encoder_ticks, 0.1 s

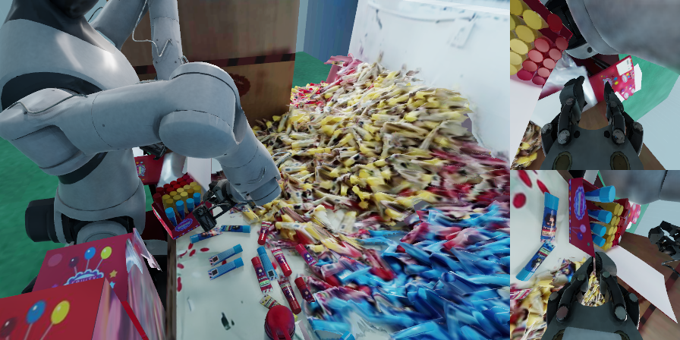R joints 29 -61 -68 -97 -122 34 -42, 264 -108 152, -47 60 -64, -40 50 77, 3. L joints -51 -83 52 -134 -13 -27 -26, 104 113 213, -43 5 -90, -84 34 42, 32. Camera 213 -747 735, 24 76 -60, 95 -30 0
2377,1353,1274,946,658,2439,1568,3,1467,1103,2640,524,1901,1738,1748,32

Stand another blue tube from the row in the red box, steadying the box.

done
